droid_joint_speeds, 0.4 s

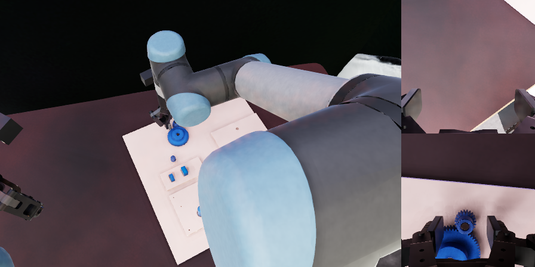R joints -171 -60 100 -130 -90 -11, 581 -22 37, 0 0 -100, 34 -94 -1, 41. L joints -203 -118 115 -90 -91 17, 331 254 319, 3 -3 -100, -64 -77 0, 85. Camera 143 4 759, 46 -11 -88, -22 -98 0

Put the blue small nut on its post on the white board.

[0.00, -0.09, -0.05, 0.13, -0.01, 0.00, 0.00, 0.00, 0.00, 0.00, 0.00, 0.00, 0.00, 0.00]
